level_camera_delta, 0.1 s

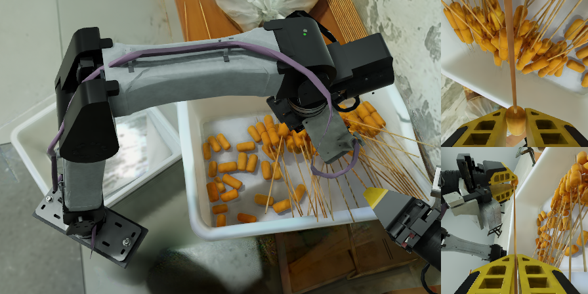R 223 606 209, -68 18 71, 39 91 14, 2. L 138 609 366, 18 91 39, -82 35 -45, 15. Camera 802, 0 90 43, 100 0 0

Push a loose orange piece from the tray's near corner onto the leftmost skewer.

R500500500500500500499 L500500500500500500515
